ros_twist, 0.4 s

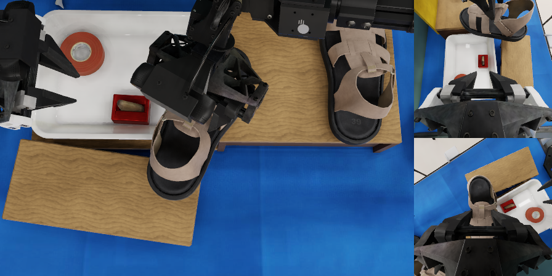R 2 18 176, -41 19 -89, 49 87 -4, 48. L 47 203 152, -2 -66 -75, -100 4 -1, 34. Camera -162 12 777, 21 -2 -98, 1 -100 2

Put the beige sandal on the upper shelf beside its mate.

right_twist: {linear: {x: 0.064, y: -0.096, z: -0.007}, angular: {x: 0.01, y: 0.01, z: 0.44}}
right_gripper: {position: 0.037}
left_twist: {linear: {x: 0.000, y: 0.000, z: 0.000}, angular: {x: 0.00, y: 0.00, z: 0.00}}
left_gripper: {position: 0.034}
